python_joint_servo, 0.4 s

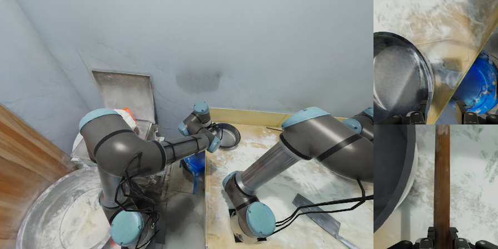R joints 19 -69 89 -111 -90 -101, 329 -819 166, 1 -2 -100, -50 87 -2, 21. L joints 40 -72 105 -140 -93 -73, 494 -139 131, 14 -26 -96, -36 89 -29, 40. Camera -73 44 901, 66 -4 -75, -5 -100 1
right.servo_j([0.330, -1.207, 1.549, -1.933, -1.568, -1.762])
right.gripper.move(0.021)
left.servo_j([0.695, -1.254, 1.841, -2.449, -1.630, -1.267])
left.gripper.move(0.040)

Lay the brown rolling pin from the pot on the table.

right.servo_j([0.356, -1.118, 1.779, -2.230, -1.574, -1.735])
right.gripper.move(0.000)
left.servo_j([0.749, -1.609, 2.020, -2.294, -1.525, -1.100])
